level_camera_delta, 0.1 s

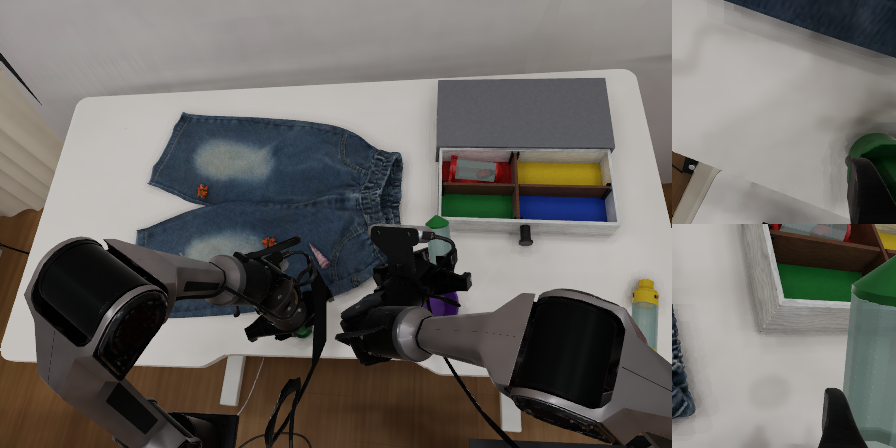R 56 740 279, 46 62 64, 88 -38 -28, 35. L -177 822 200, 2 100 -2, 90 -1 43, 21. Camera 856, -13 90 42, 99 14 0

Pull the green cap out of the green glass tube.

R500500500500500500465 L498501499500500500479
